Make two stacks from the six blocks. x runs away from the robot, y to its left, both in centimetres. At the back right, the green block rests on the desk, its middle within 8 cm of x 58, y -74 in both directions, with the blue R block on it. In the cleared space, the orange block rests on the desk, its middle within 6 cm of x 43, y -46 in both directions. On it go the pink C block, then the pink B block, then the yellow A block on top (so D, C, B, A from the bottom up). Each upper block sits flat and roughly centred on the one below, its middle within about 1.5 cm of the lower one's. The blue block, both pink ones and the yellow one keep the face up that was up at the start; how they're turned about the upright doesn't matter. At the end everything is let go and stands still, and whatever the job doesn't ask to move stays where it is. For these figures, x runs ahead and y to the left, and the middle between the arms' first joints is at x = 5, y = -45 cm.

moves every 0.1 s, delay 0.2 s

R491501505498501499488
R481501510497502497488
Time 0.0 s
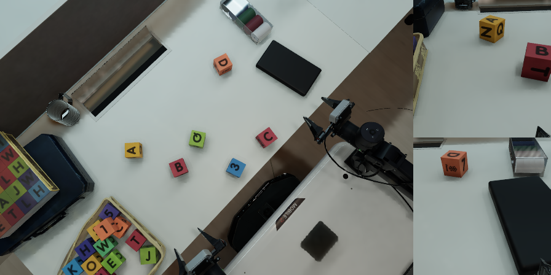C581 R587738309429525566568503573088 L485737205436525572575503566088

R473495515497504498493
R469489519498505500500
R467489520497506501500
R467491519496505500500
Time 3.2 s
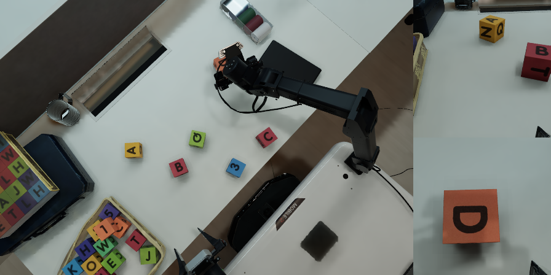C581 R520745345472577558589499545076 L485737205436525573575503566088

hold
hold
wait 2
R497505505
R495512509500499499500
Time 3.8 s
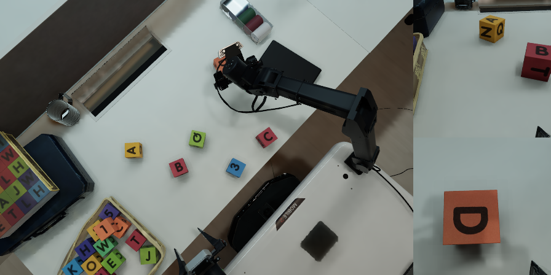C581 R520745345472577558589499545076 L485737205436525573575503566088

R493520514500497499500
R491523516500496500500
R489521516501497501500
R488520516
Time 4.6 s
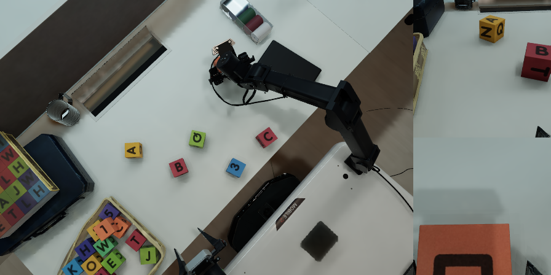C581 R515759354472577557588498547065 L485737205436525573575503566088

R497499500500499501460
R498499500500499501460
R498499500500499501460
R498500500500499501460
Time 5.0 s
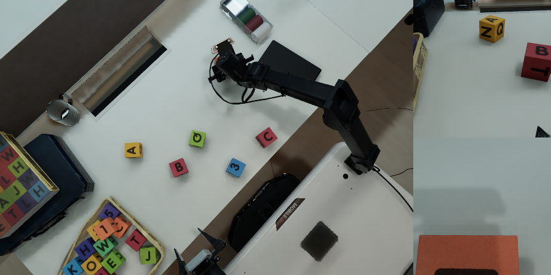C581 R515759355471577557589499547044 L485737205436525573575503566088

R499488497
R500477495
R501470485501497500490
R500467476501494501490
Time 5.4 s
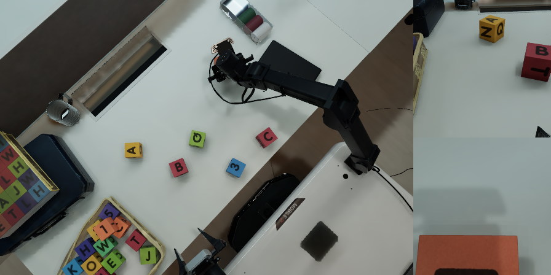C581 R515757354471578556588499547044 L485737205436525573575503566088

R501478467500489500490
R502490463500485499490
R501497463500482500490
R499498463501480501490
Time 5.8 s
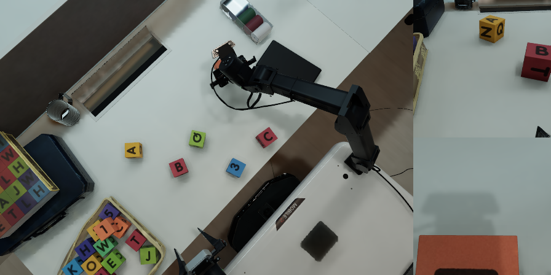C581 R516749343465577552582499557043 L485737205436525573575503566088

R498498463501479502490
R498498463501478502490
R498498463500478502490
R498498464501478501490
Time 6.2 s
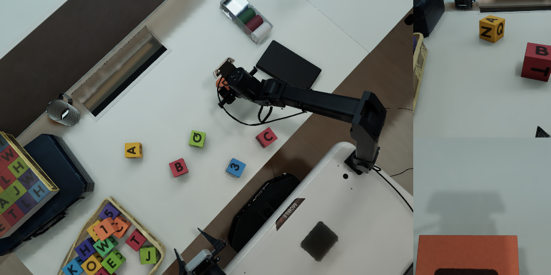C581 R516750329452578541565499576043 L485737205436525573575503566088

R499499463501478501490
R499499462500478501490
R499499462500478502490
R500499462500478502490
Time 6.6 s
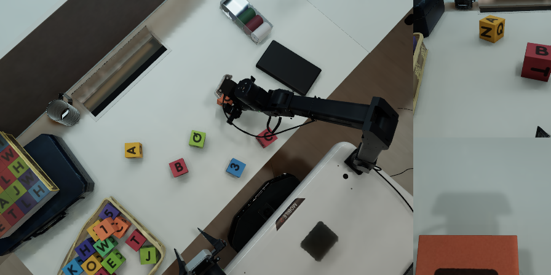C581 R517751316443578527542499591043 L485737205436525573575503566088

R500500461500479501490
R500500463500481501490
R499499474500486501490
R500498479500489501490
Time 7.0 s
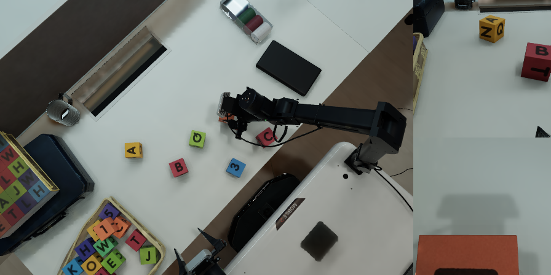C581 R517752302438578511518500598043 L485737205436525573575503566088

R500498481500491501490
R500499480500491501490
R500499483500492501490
R501499487500494501490
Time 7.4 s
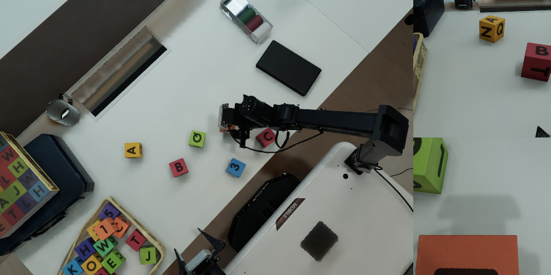C581 R517752296437578504506500600043 L485737205436525573575503566088

R500498489499496502490
R500498489499497501490
R499498489
R500498489
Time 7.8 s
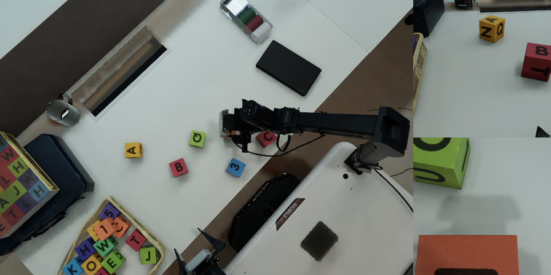C581 R517753292437577501501500600043 L485737205436525573575503566088

R501499490
R501499494
R500498497
R500498499
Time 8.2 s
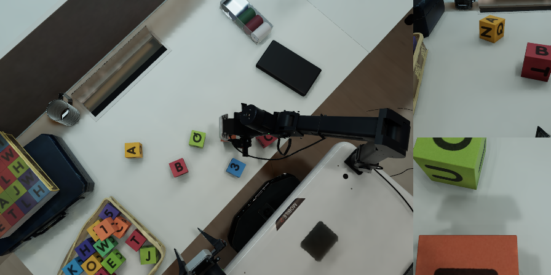C581 R517753289437578500499499600043 L485737205436525573575503566088

R500498499
R500498499
R500498499
R500498499
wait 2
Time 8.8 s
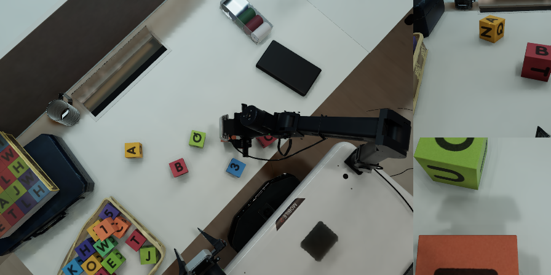C581 R517752289436577500500499600043 L485737205436525573575503566088

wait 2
R496506499500499501490
R493513499
R494518499
R498519498
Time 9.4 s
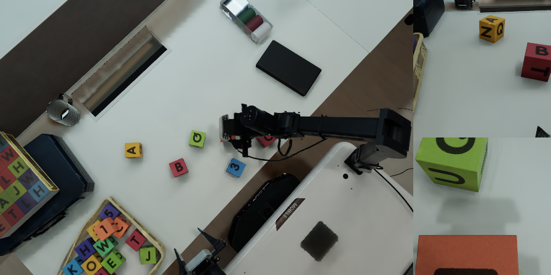C581 R516753289435576500500499600043 L485737205436525573575503566088

R499513499
R498510499
R499506499500499500533
R500504499500499499533
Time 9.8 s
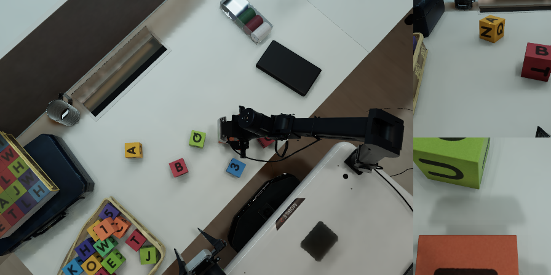C581 R516758289435576500499499600043 L485737205436525573575503566088

R500503499500499499527
R500503499499500499508
R500503500
R500503499
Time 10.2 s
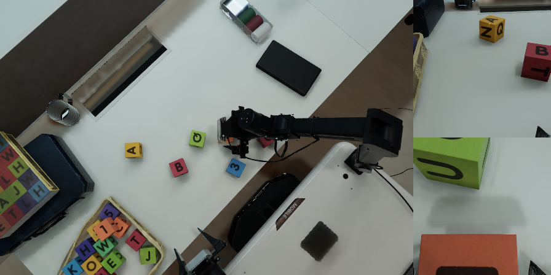C581 R516759289435576500499499600075 L485737205436525573575503566088

R500502499
R507493500
R513485500
R514472499500501499500
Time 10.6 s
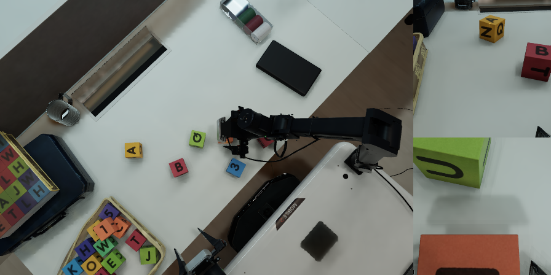C581 R516759288436577499499500600075 L485737205436525573575503566088

R511464498500503498500
R496471496500507495500
R483480495500510493500
R476493494499511490500
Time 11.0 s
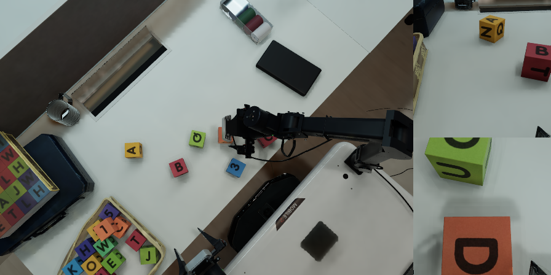C581 R518746287437578501502500600075 L485737205436525573575503566088

R479500496499511490500
R487502499500509493500
R489501500500507494500
R488499500500506495500
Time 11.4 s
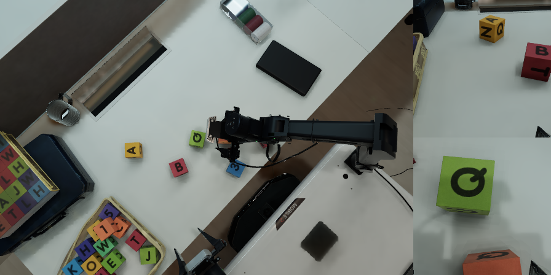C581 R509744285445583507513500599075 L485737205436525573575503566088

R489499499500506496500
R492500499500505496500
R494501501501504497500
R495501501501503498500
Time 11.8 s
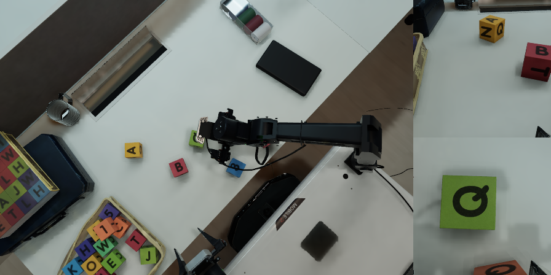C581 R504744284449586509518501598075 L485737205436525573575503566088

R495500500
R494499500
R493499501
R495500501
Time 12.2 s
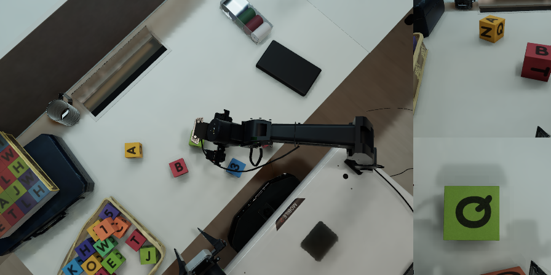C581 R501744283451586510520500598075 L485737205436525573575503566088

hold
hold
R501500502
R501500502
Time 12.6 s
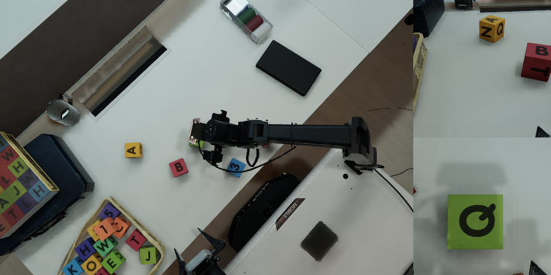C581 R500744283451587510520500598075 L485737205436525573575503566088

hold
hold
hold
hold
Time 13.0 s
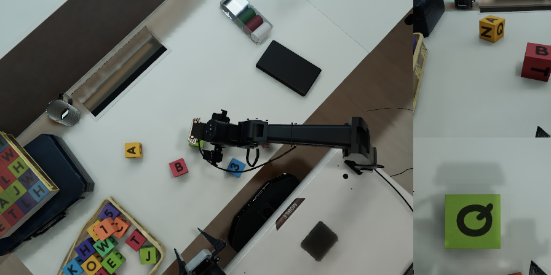C581 R500744284451587511521499598075 L485737205436525573575503566088

R496507501
R492515502
R487522503
R485524504
R484523505
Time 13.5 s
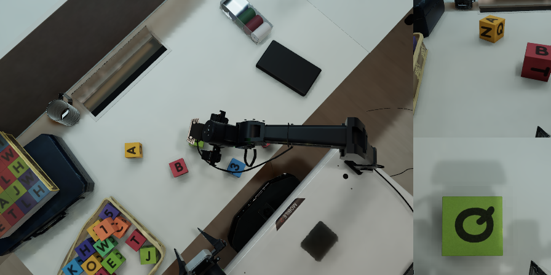C581 R498749284452587511521499598075 L485737205436525573575503566088

R484522504
R487517503500500501488
R489512503500500501488
R493505502500500501460
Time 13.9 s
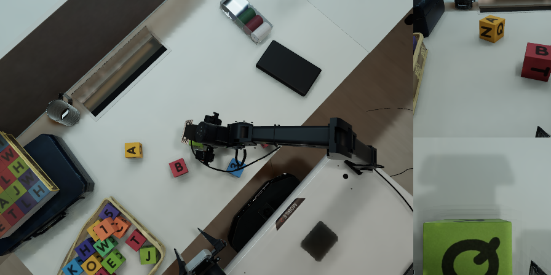C581 R493758285453587511522499598071 L485737205436525573575503566088

R496501502500500501460
R498499501500500501460
R498499502500500501460
R498499502500500501460
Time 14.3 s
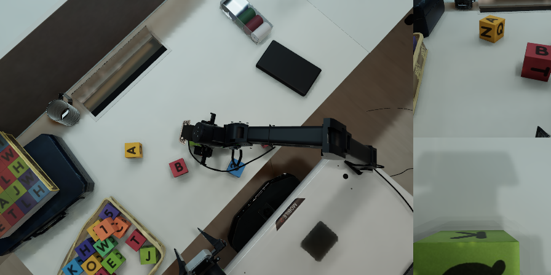C581 R492760285453587511522499598044 L485737205436525573575503566088

R498499501500499501460
R499488503
R501477504
R506472512500500500490
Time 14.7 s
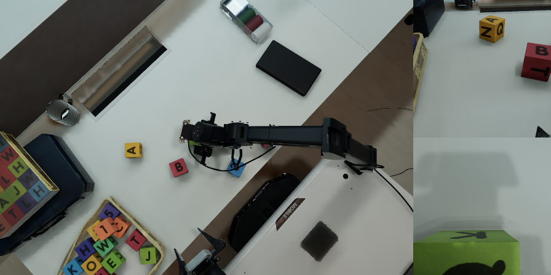C581 R491759286452587512522499598044 L485737205436525573575503566088

R511471519500501500490
R514478527500502500490
R516486531500503500490
R517494531499503500490
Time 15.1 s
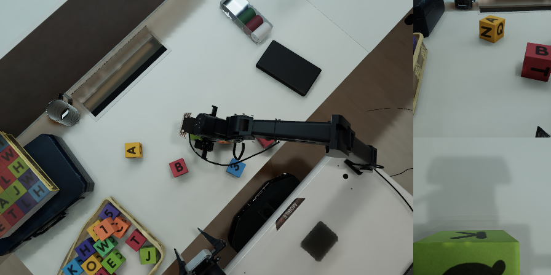C581 R494750292452587513524499597044 L485737205436525573575503566088

R517498530499503500490
R515499529500503500490
R514498530500503501490
R514498530500503501490
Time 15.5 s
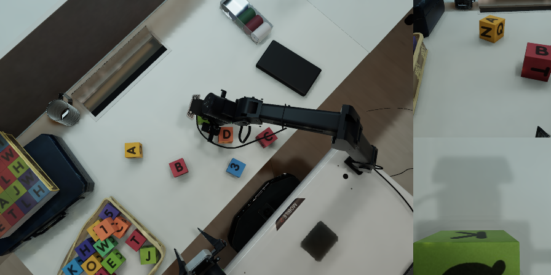C581 R500750305454587515530499596044 L485737205436525573575503566088

R514498530500503501490
R514498531500504501490
R514498530500504501490
R514498530500503501490
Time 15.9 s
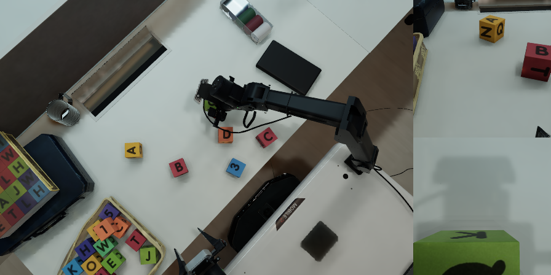C581 R506751318455588518535499594044 L485737205436525573575503566088

R514498530500503501490
R515498530500503501490
R515499530500504501490
R514500530500503501490
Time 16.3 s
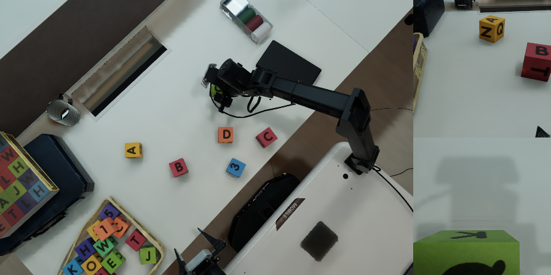C581 R512751330456587521541499591044 L485737205436525573575503566088

R514500530500503501490
R513501530500503501490
R512502528500503501490
R507501518
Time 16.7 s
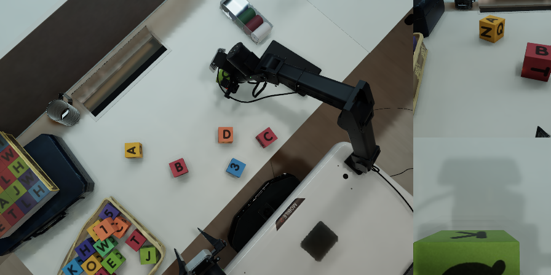C581 R518751342457587524546499589044 L485737205436525573575503566088

R505500514
R505500512499500500490
R506502512
R507502511
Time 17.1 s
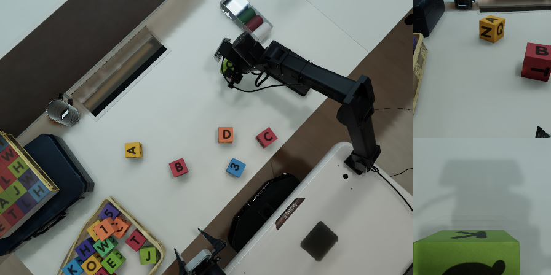C581 R520752349456587525548499588044 L485737205436525573575503566088

R505502507499500500490
R503501504
R502501504
R503501505
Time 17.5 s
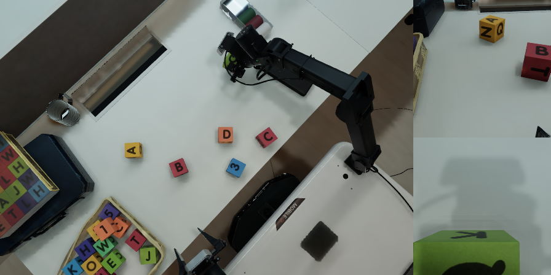C581 R523752353457587525550499587044 L485737205436525573575503566088

R503501506
R503501505
R502501502
hold
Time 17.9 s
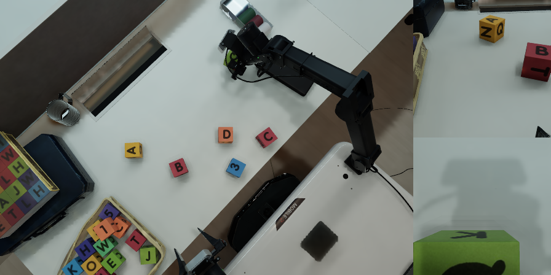C581 R524752356457587526550499587044 L485737205436525573575503566088

R500501498
R500501498
R500501498
hold
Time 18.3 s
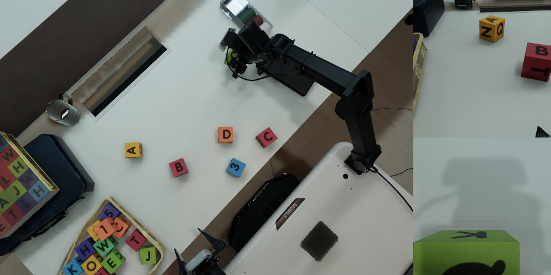C581 R524752356457587525550499587044 L485737205436525573575503566088

hold
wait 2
R498507501
R495514502
R495517502
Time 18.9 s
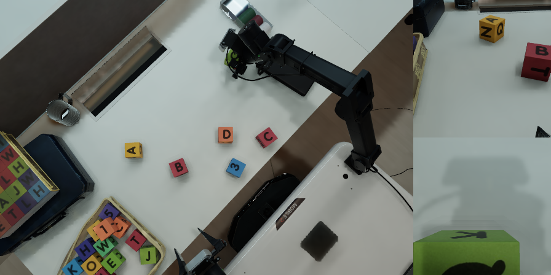C581 R524753356457587524549500587044 L485737205436525573575503566088

R496514501
R497509500
R498507500
R498504500501501501533
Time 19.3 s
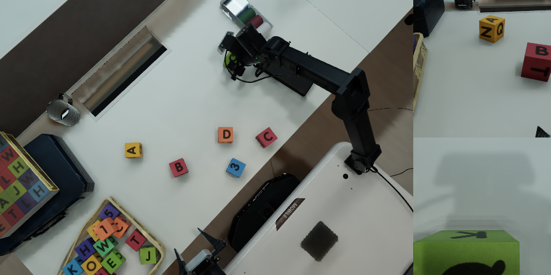C581 R523759357458587524549500587044 L485737205436525573575503566088

R498501500501501501533
R498500501501501500527
R499499501501501500507
hold
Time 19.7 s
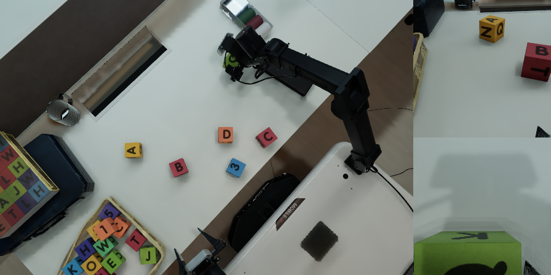C581 R523760356457587524549500587075 L485737205436525573575503566088

hold
hold
R504488498
R508476495
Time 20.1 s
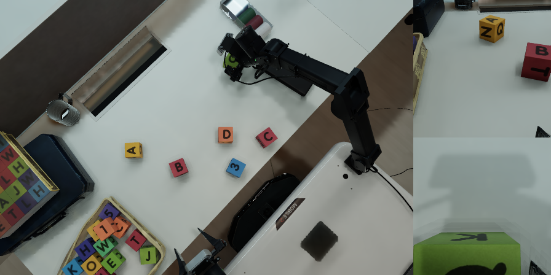C581 R523760357457587525549499587075 L485737205436525573575503566088

R515458490
R519448487
R518456479
R515468473
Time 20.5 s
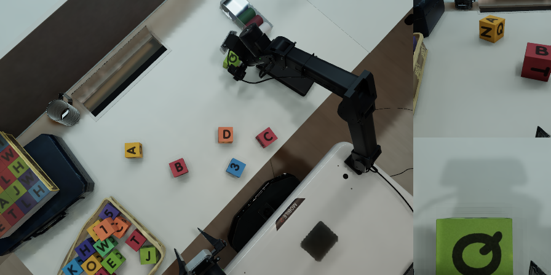C581 R527747353457586526549499587075 L485737205436525573575503566088

R511483467498499499500
R507490464
R504495463
R502498463
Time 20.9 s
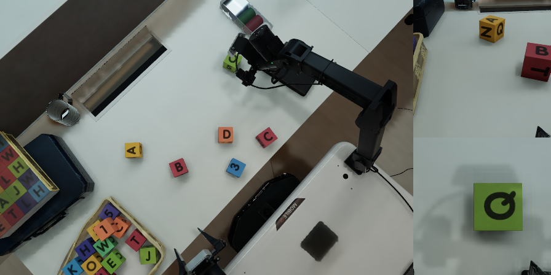C581 R531739342457587524549500587075 L485737205436525573575503566088

R501500465
R500500465
R500500466
R500500465
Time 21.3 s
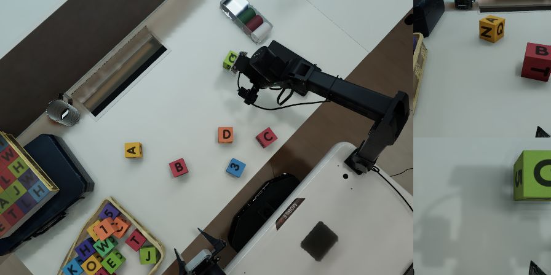C581 R532739327457587523548500588075 L485737205436525573575503566088

R500500465
R500500465501500501500
R500500466
R501501466
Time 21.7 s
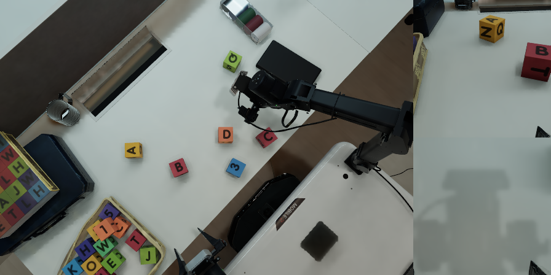C581 R532740312457587523547500588075 L485737205436525573575503566088

R501501465
R501501465
R500501466
R500502466
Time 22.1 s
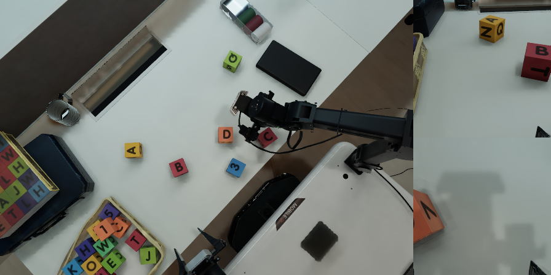C581 R532741298457587523546499589075 L485737205436525573575503566088

R501502466
R501501466
R501501466
R502502466
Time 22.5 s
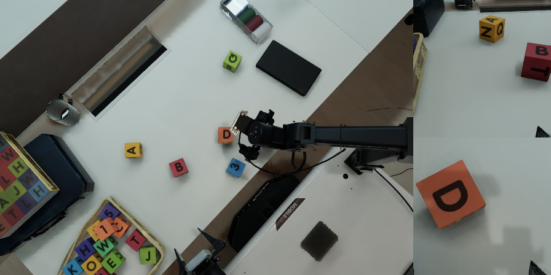C581 R532742284456587523546499589075 L485737205436525573575503566088

R504503466
R503503469
R503503481
R502503486
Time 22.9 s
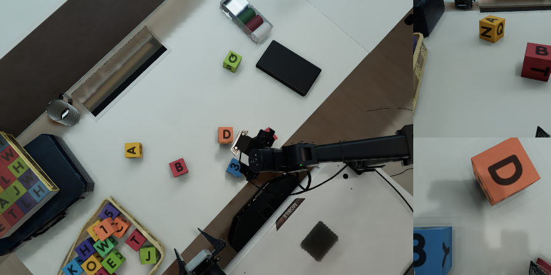C581 R532743269455586523546500589075 L485737205436525573575503566088

R501501486
R501502484
R501501488
R501501493
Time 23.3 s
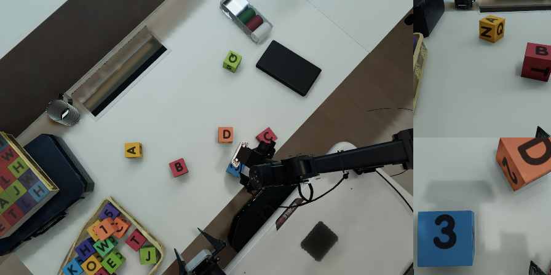C581 R532743263455586523547500588075 L485737205436525573575503566088

R501501495
R501501495
R500500495
R500500495
